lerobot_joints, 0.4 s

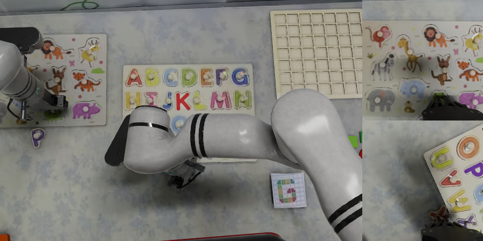R joints 89 120 -150 -55 -98 -81 199, 217 -13 18, -11 -19 -97, 87 -50 0, 10. L joints -48 -91 114 52 121 81 -197, 385 281 20, 0 0 -100, -6 -100 0, 12. Camera 158 11 867, 20 -2 -98, -8 -100 0
{"right_j1.pos": 89.1, "right_j2.pos": 120.0, "right_j3.pos": -150.5, "right_j4.pos": -55.4, "right_j5.pos": -97.5, "right_j6.pos": -81.5, "right_j7.pos": 198.8, "right_grip.pos": 15, "left_j1.pos": -47.8, "left_j2.pos": -91.3, "left_j3.pos": 114.1, "left_j4.pos": 52.1, "left_j5.pos": 121.0, "left_j6.pos": 81.3, "left_j7.pos": -196.9, "left_grip.pos": 19}

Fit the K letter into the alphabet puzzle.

{"right_j1.pos": 89.1, "right_j2.pos": 120.0, "right_j3.pos": -150.5, "right_j4.pos": -55.4, "right_j5.pos": -97.5, "right_j6.pos": -81.5, "right_j7.pos": 198.8, "right_grip.pos": 5, "left_j1.pos": -48.0, "left_j2.pos": -91.6, "left_j3.pos": 114.3, "left_j4.pos": 52.1, "left_j5.pos": 121.0, "left_j6.pos": 81.4, "left_j7.pos": -197.0, "left_grip.pos": 0}
